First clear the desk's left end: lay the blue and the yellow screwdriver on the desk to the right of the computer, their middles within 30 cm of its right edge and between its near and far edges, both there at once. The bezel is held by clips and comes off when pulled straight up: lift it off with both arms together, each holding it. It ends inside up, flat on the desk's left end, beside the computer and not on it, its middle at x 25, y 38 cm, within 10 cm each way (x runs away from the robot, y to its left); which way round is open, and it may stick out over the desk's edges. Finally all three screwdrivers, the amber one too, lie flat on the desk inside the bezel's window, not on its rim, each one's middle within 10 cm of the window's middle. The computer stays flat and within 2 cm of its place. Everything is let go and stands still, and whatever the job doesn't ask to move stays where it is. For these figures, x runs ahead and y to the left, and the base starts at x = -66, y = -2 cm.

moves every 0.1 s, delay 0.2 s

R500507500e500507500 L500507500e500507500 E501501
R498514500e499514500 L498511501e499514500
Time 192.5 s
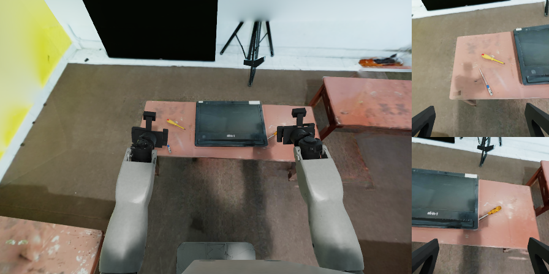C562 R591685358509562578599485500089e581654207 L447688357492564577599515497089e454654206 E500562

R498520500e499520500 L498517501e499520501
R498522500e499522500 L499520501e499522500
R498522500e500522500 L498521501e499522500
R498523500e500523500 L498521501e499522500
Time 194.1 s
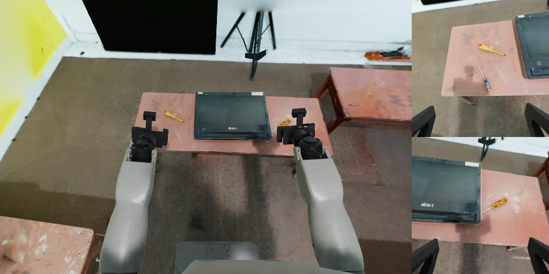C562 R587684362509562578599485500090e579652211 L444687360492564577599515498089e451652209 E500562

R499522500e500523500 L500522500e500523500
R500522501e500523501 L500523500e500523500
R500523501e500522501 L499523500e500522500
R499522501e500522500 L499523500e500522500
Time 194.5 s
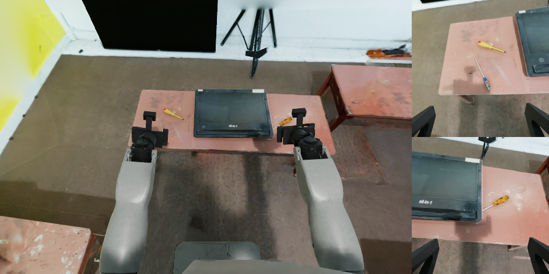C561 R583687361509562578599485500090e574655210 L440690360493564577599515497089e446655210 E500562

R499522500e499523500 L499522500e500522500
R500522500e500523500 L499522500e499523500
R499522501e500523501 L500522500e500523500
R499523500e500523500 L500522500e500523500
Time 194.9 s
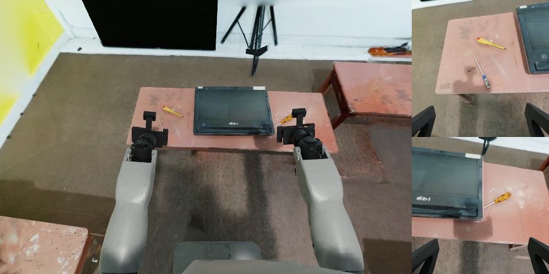C562 R591680356509562578599485500090e582648205 L448683355492564577599515497089e454648204 E500562

R499522500e499522500 L500522500e500522500
R499522500e500522500 L499523500e499522500
R499522501e500523501 L499523500e499522500
R499523500e500523501 L499523500e500523500
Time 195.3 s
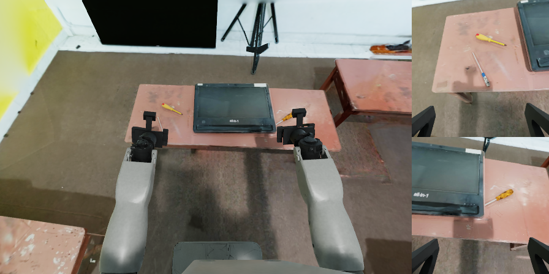C562 R587687361509562578599485501090e579655210 L443690358492564577599515498089e451655208 E500562

R500522501e500523501 L500522500e500523500
R500522501e500523501 L500522500e500523500
R499522501e499522500 L499522500e500522500
R499522501e499522500 L499523500e500522500
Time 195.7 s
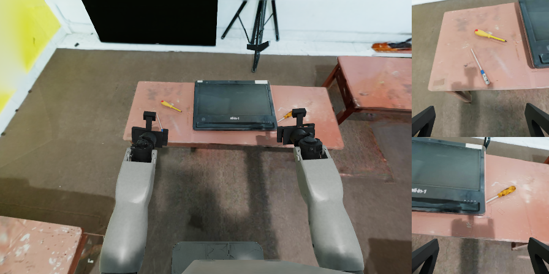C562 R587683360509562578599485500090e578651209 L444685358492564577599515497089e450651208 E500562

R499522501e500522500 L500523500e500522500
R499522501e500523500 L500523500e499523500
R499522500e500523500 L499522500e499523500
R499522501e500523501 L500522500e500523500
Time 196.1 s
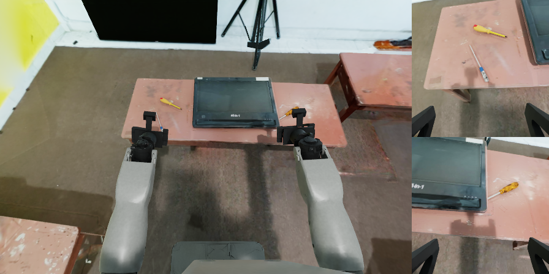C562 R586686363510562578599485499090e576654212 L443688363493564577599515496089e448654212 E500562

R499522501e500523501 L500522500e500523500
R499522500e500523500 L499523500e500522500
R500521501e500522501 L499523500e500522500
R500522501e500522501 L499522500e500522500
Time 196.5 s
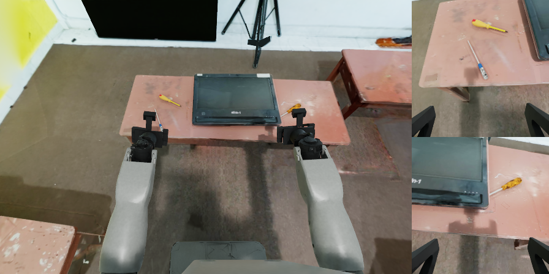C562 R588685360509562578599485500090e578653210 L444687359492564577599515497089e451653209 E500562

R499522500e499523500 L500522500e500523500
R499522501e500523500 L500522500e499523500
R499522501e500523501 L499522500e499523500
R499522501e500522501 L499522500e500522500
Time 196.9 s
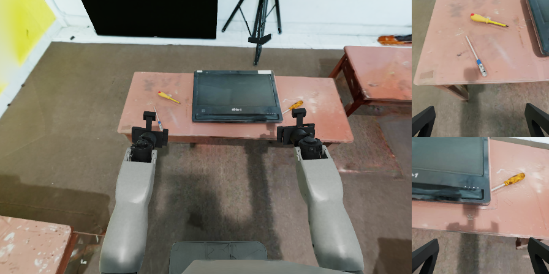C561 R590683360509562578599485501090e582651209 L446685357492564577599515498089e454651206 E500562

R499516501e500516500 L499517500e500516500
R500509501e500510500 L500511500e500510500
R499504501e500507500 L500505500e499507500
R499503501e500506500 L499503500e499506500
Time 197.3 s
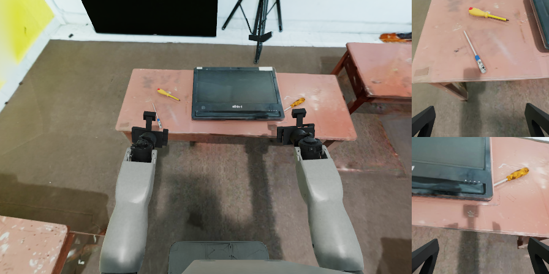C562 R586684357509563577599485500090e577652206 L442686355492564577599515497089e449652204 E500562

R499504501e500507500 L500504500e499507500
R499505501e500507500 L499505500e500507500
R500504501e500506501 L500505500e500506500
R499503501e500506501 L500504500e500506500
